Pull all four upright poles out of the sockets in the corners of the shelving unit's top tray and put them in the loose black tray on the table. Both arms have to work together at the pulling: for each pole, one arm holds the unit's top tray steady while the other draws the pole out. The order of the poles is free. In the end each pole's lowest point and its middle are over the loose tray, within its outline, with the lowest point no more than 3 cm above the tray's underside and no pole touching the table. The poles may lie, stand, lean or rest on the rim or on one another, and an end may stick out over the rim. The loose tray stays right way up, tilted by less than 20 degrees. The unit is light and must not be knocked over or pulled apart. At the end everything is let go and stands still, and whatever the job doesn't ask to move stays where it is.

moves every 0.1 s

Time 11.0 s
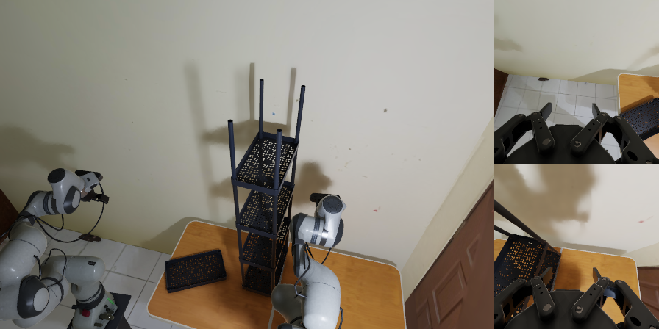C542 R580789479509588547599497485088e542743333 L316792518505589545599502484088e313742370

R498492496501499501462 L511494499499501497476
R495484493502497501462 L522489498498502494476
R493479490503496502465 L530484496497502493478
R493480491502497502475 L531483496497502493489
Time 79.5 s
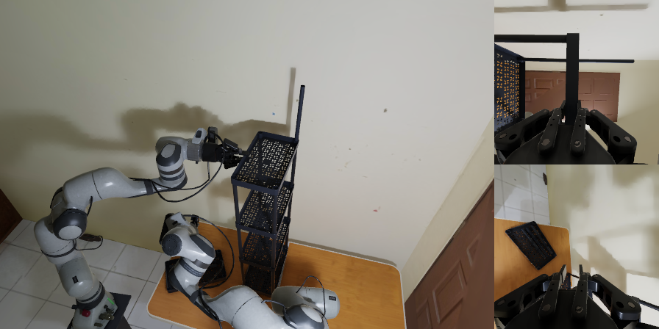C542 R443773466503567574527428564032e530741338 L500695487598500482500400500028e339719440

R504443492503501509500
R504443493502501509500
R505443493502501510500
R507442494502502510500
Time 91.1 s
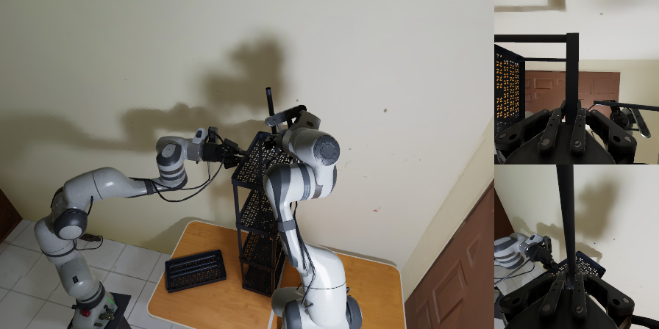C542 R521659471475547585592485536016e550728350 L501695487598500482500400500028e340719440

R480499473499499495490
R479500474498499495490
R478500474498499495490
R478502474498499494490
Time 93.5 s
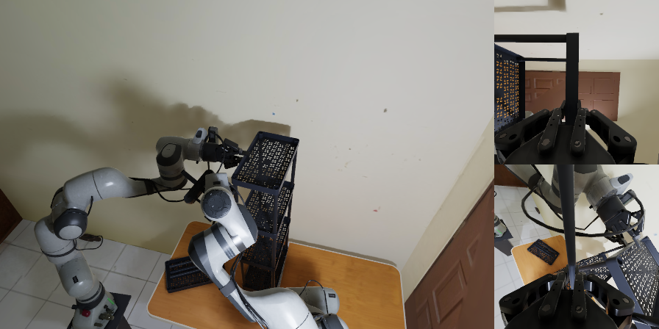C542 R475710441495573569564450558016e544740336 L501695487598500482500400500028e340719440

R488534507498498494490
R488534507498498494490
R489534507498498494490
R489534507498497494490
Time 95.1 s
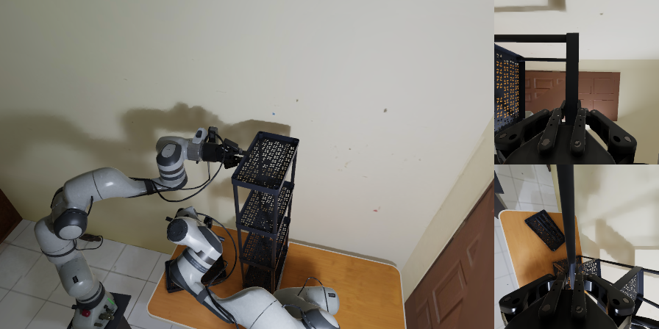C542 R459766450513580558536442573016e539740337 L501695487598500482500400500028e340719440

R490535508498498495490
R490535507498497495490
R490535508497497495490
R491535509497497495490
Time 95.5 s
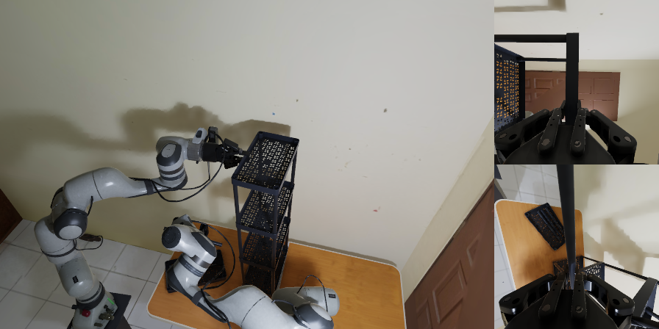C542 R455781452517581556528442576016e535739339 L501695487598500482500400500028e340719440

R491535508497497495490
R490534508497497495490
R491535508497497495490
R491535508497497496490
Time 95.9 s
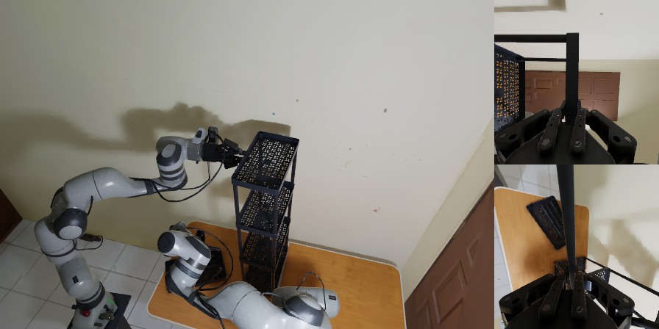C542 R451795454521582553521443580016e530737343 L501695487598500482500400500028e340719440

R492535508497497496490
R492535507497496495490
R492535507497496495490
R491536507497496496490
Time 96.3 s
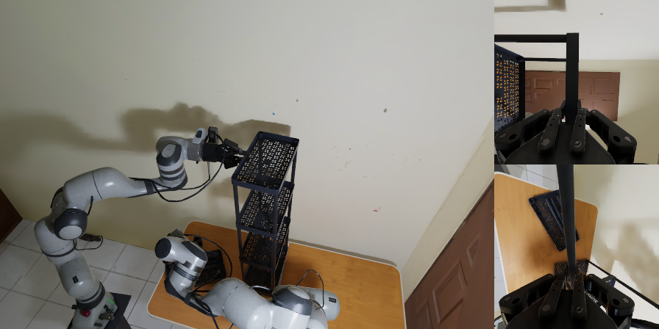C542 R448809456524583551512445583016e525736348 L501695487598500482500400500028e340719440

R492536507497496496490
R492536507497496496490
R492536507496496496490
R492536507496496496490
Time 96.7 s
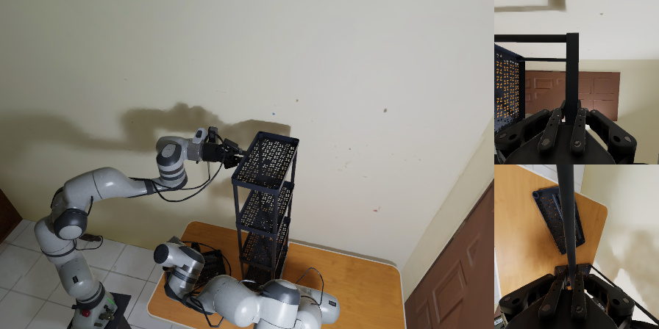C542 R445824458526583549503449586016e518736353 L501695487598500482500400500028e340719440

R492535507496496496490
R492535506496495496490
R492536505496495497490
R492536505496495497490
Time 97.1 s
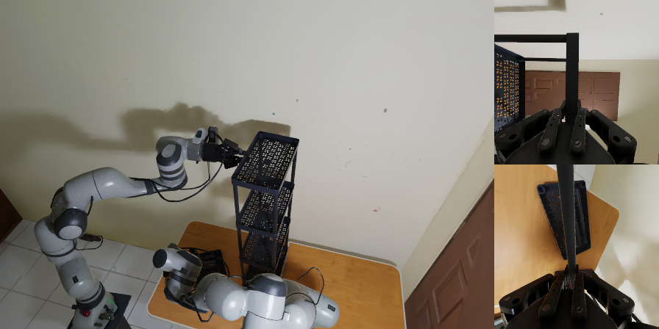C542 R442838460527584547494453588016e510737359 L501695487598500482500400500028e340719440

R493537506496495497490
R493536506496496497490
R494536506495496497490
R495536507496496497490
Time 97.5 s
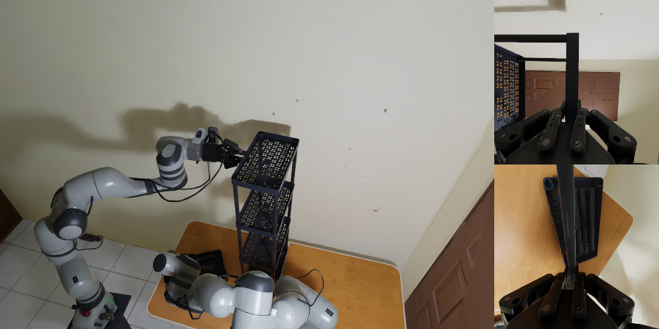C542 R440853462529585544485459590016e501742363 L501695487598500482500400500028e340719440

R497535508497496498490
R498532508497497498490
R498523505497498499490
R499517505
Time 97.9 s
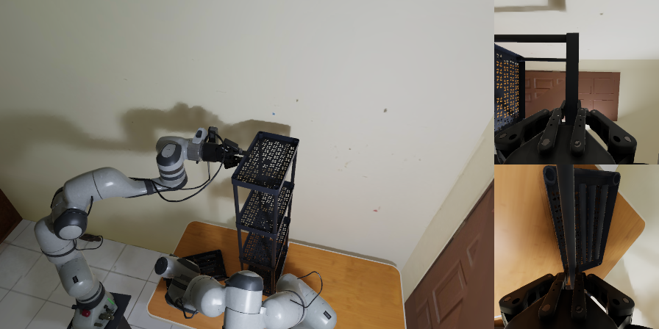C542 R439864464529586542480462590016e495747366 L501695487598500482500400500028e340719440

R501515504
R502516504499499500490
R501513505
R501510504498500500490
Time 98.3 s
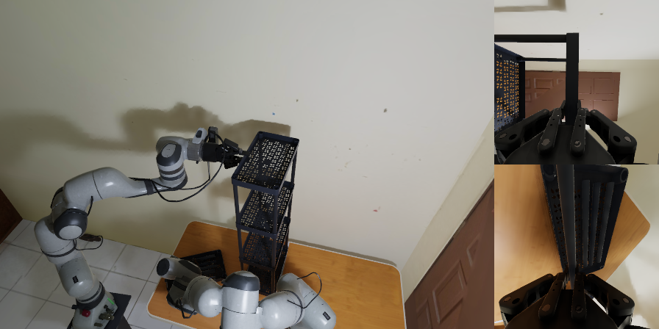C542 R440869466529586542479463590016e493749367 L501695487598500482500400500028e340719440

R501509503
R500509503499500500490
R501509503
R501509503499499500490
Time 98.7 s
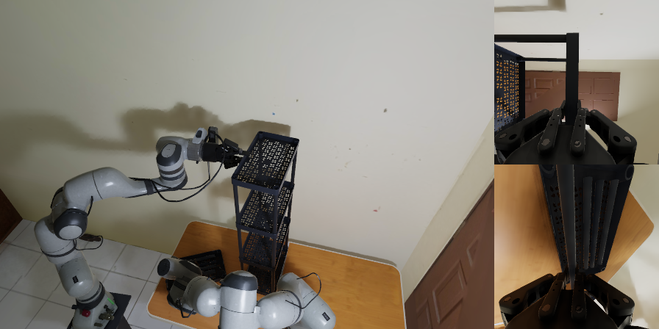C542 R440871466529586542478463591016e491750368 L501695487598500482500400500028e340719440

R501506503
R500504502
R500502501
R500502500
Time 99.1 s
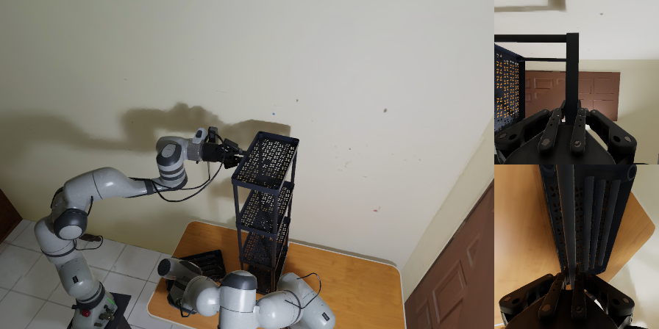C542 R440872467529586542478464591016e491750368 L501695487598500482500400500028e340719440

R501502501
R501502501
R501502501
R501502501
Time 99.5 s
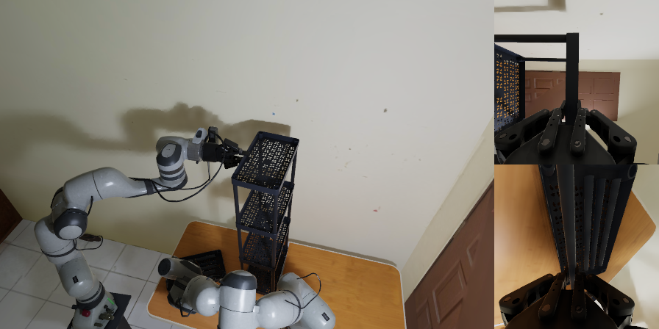C542 R440872467529586541478464591016e491751368 L501695487598500482500400500028e340719440

hold
hold
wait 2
R502509503
R503516506500500499490
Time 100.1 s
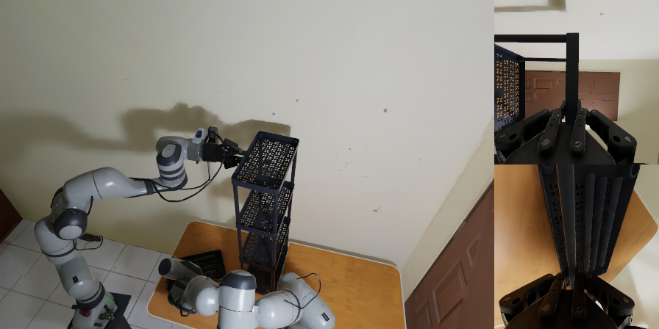C542 R441875467529586541478464591016e490751369 L501695487598500482500400500028e340719440

R503518507
R501513505
R500508503499499500490
R502507504
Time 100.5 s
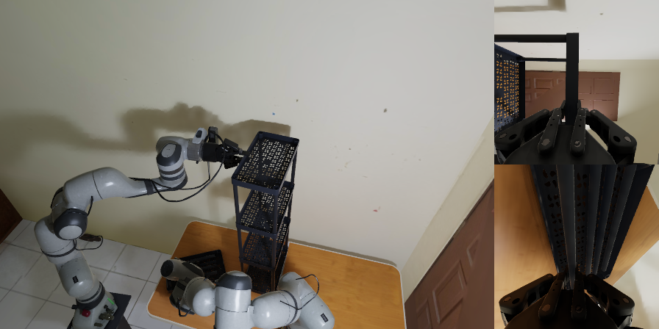C542 R442880470530586541477465591016e487755370 L501695487598500482500400500028e340719440

R502507504
R500504501
R500504501
R501505502
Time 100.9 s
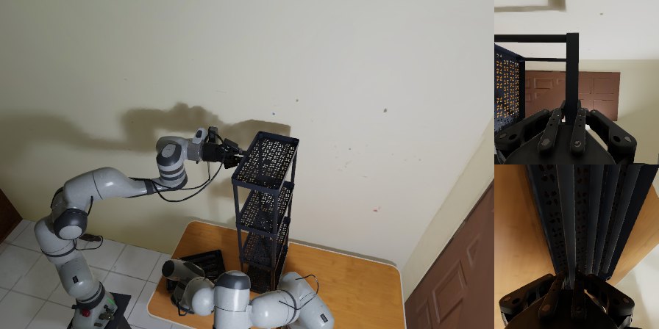C542 R442882471530586541477465591016e486756371 L501695487598500482500400500028e340719440

R502506504
R501505502
hold
hold
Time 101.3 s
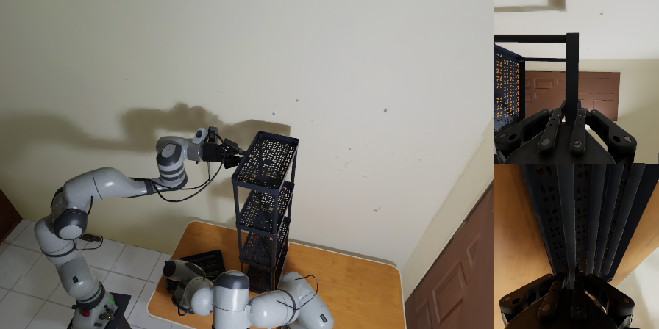C542 R443884471530586541477465591016e485757372 L501695487598500482500400500028e340719440

hold
hold
R500499500500500500516 L500500500500500500540
R500499500500500500516 L500500500500500500540
R500499500500500500516 L500500500500500500540
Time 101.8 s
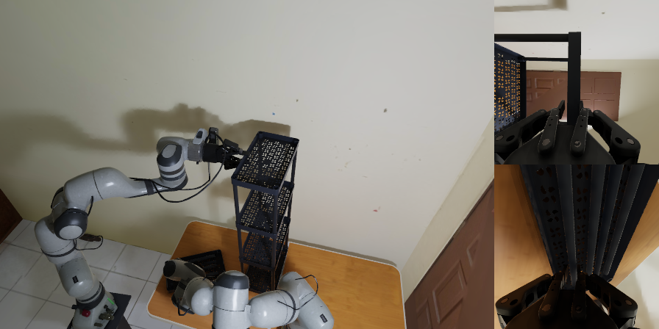C542 R443884471529586541477465591028e485757372 L501696486598501481501400500041e339719440

R500499500500500500508 L499496500499500499540
R496486494 L489494502500500499540
R491474488 L479496504500500499534
R489466483 L473497505500500499525
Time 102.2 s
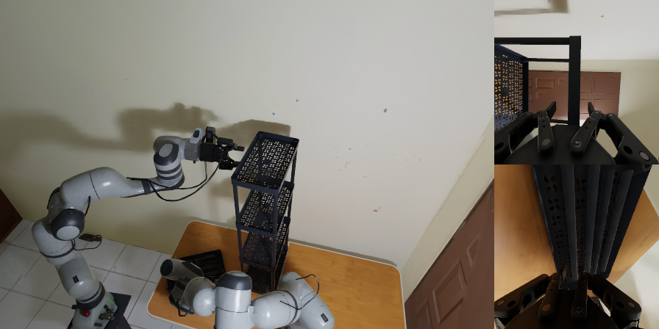C542 R440877468529587541477465591032e488754370 L496696488598501481501400500077e337718439

R492469485 L476497503500500499516
R494476490 L482497503500500499507
R496482492 L487497503
R497485493 L488497502
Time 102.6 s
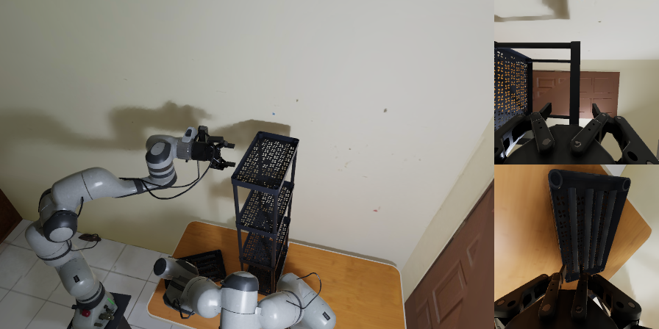C542 R437868464529587541477465591032e492749367 L490696489598501481501400500089e331717436

R498487495 L489497501
R497488495 L489496501
R497490496 L491496502
R499492497 L493497501
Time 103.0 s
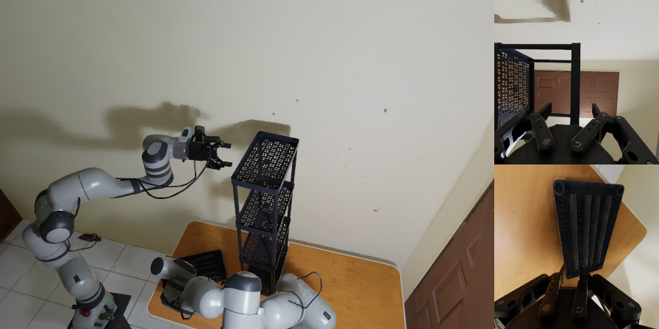C542 R435863462529587541477465591032e494748366 L486696489598501481501400500089e329716435

R499493497 L493496501
R499493497 L493496501
R499493497 L493496501
R499493497 L494497501
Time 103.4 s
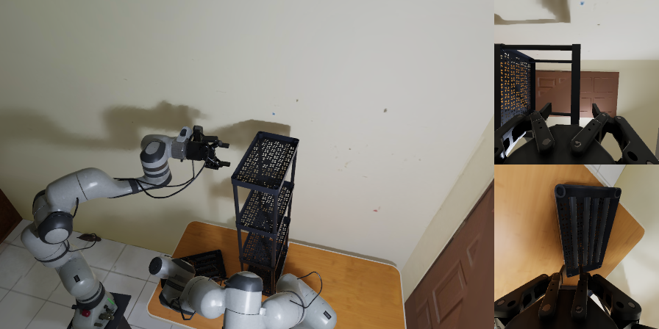C542 R434861461529587541477465591032e495747365 L485696490598501481501400500089e328716434

R500496498 L495496501
R501498499 L497496500
L498496500
L498496500
L498496500
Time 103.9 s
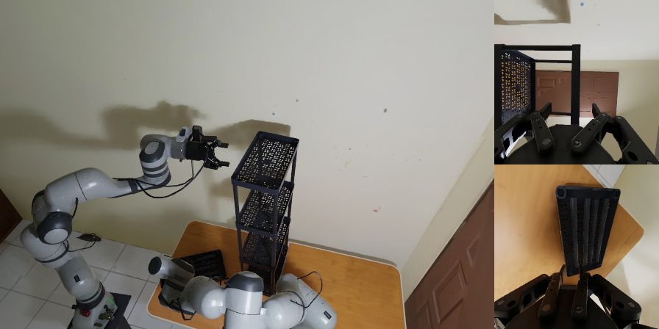C542 R434860460529587541477465591032e495747365 L484696490598501481501400500089e328716434

L498496500
L499498500
hold
hold
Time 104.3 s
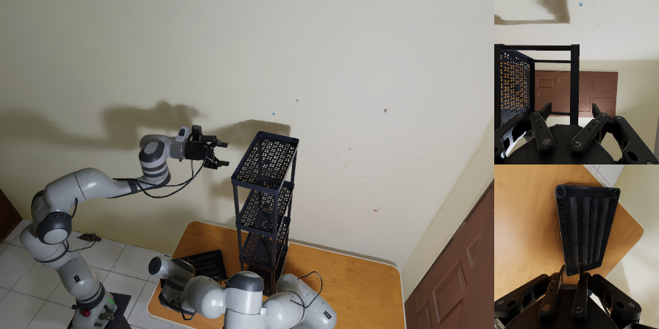C542 R435860460529586541477465591032e495746365 L484696490598501481501400500089e327716433

hold
hold
hold
hold
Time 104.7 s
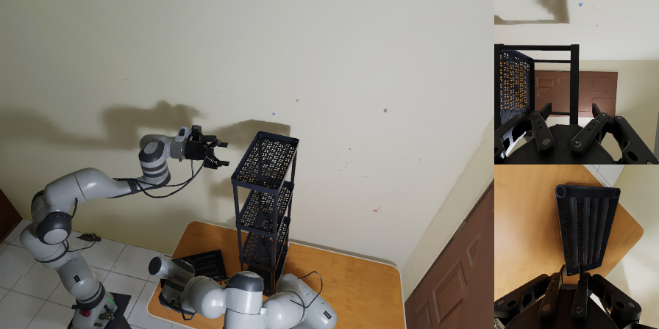C542 R435860460529586541477465591032e496746365 L484695490598500481500400500089e327716433

hold
hold
hold
hold
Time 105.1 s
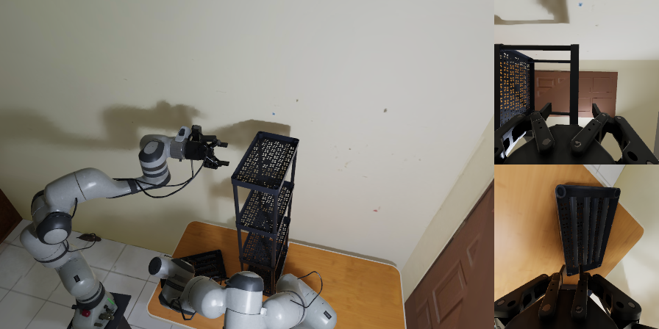C542 R435860460529586541477465591032e496746365 L484695490598500481500400500089e327716433

hold
hold
hold
hold
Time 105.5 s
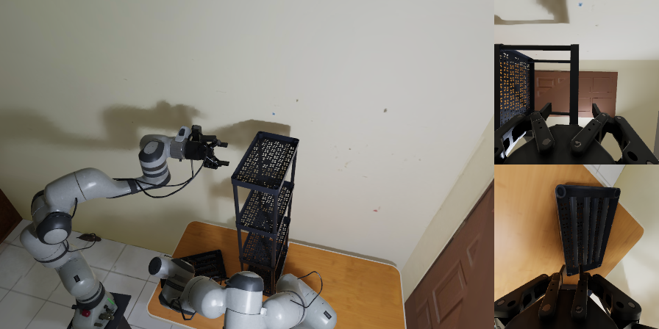C542 R435860460529586541477465591032e496746365 L484695490598500481500400500089e327716433

done
